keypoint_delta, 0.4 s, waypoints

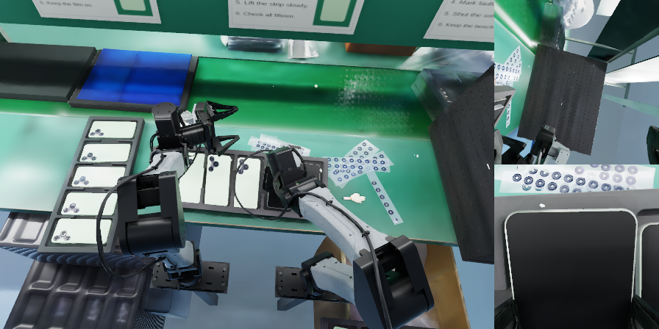R 115 747 400, 3 79 62, 99 5 -11, 70. L -29 613 489, 92 6 38, -2 -97 22, 97. Camera 832, 1 86 51, 100 -1 0

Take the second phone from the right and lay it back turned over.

R498502504511508488489504494 L500500500500495501500504499
